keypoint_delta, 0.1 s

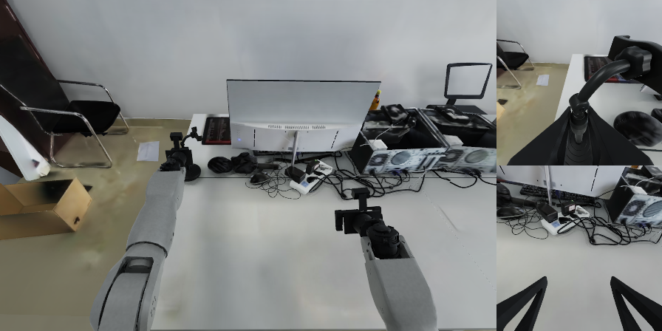R 348 629 423, 9 58 81, 99 -15 0, 89. L -278 632 745, -5 32 95, 100 1 5, 24. Base. Camera 802, 0 70 72, 100 -1 0

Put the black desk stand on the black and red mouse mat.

R500500500500500500500499500 L500500500476500499524500501 B510501500
